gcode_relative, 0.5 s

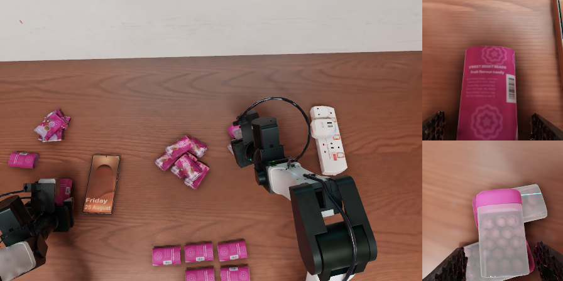R 454 -150 37, 65 24 -73, 34 -94 0, 54. L 303 339 18, 69 -3 -72, -3 -100 1, 60. Camera 53 -43 920, 42 -2 -91, -3 -100 0

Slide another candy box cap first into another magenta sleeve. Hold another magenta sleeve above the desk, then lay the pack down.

T1 G91 G1 X1.1 Y0.4 Z12.7 A0.1 B-0.9 C0.3 S30.3
T2 G91 G1 X8.9 Y2.5 Z15.6 A0.7 B-2.0 C-0.6 S36.5
